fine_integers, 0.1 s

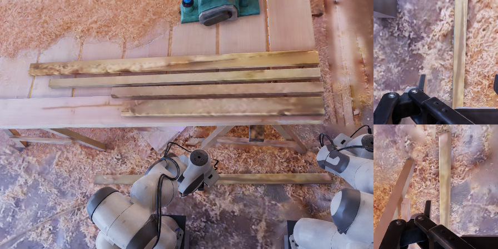R 334 -460 522, 3 3 -100, -100 -2 -3, 85. L 255 157 515, -3 8 -100, 100 2 -3, 86. Camera -5 -9 1986, 33 16 -93, 5 -99 -15
33364,-45981,52212,-22144,21741,-38,8525,25499,15687,51547,-21441,-21866,-570,8615

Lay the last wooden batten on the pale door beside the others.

33212,-46109,44953,-22218,21615,155,8488,25994,15621,43362,-21429,-21806,-453,8550
